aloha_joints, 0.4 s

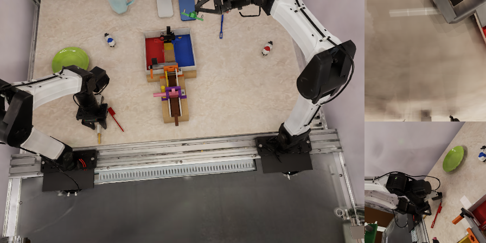R joints 20 106 101 -33 -66 19, 377 -101 314, -1 97 -25, 57 -20 -80, 13. L joints -31 93 47 -64 12 -28, 122 288 18, -41 1 -91, -1 -100 0, 40. Camera -143 -11 912, 28 -2 -96, -8 -100 0
[-0.541, 1.629, 0.812, -1.117, 0.205, -0.496, 0.42, 0.348, 1.851, 1.756, -0.579, -1.157, 0.333, 0.13]

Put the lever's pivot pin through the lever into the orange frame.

[-0.542, 1.629, 0.809, -1.111, 0.205, -0.496, 0.00, 0.348, 1.851, 1.756, -0.579, -1.157, 0.333, 0.00]
